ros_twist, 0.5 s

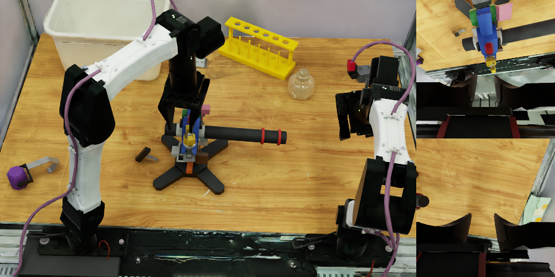R 239 -325 157, 56 9 -82, 17 -99 1, 55. L 202 82 220, 2 -1 -100, -19 -98 1, 42. Camera -668 0 1199, 64 2 -77, 3 -100 0

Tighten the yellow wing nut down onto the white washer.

right_twist: {linear: {x: 0.000, y: 0.000, z: 0.000}, angular: {x: 0.00, y: 0.00, z: 0.00}}
right_gripper: {position: 0.056}
left_twist: {linear: {x: 0.009, y: -0.016, z: -0.009}, angular: {x: 0.01, y: 0.00, z: 0.49}}
left_gripper: {position: 0.043}
